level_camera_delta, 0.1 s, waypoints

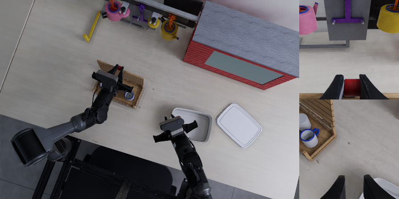R 74 1034 53, -24 71 67, 94 0 34, 20. L -121 1049 252, 34 37 87, 93 0 -36, 18. Camera 1232, 0 99 12, 100 0 0

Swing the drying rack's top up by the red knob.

R499500500500499501499 L510502509500502500494
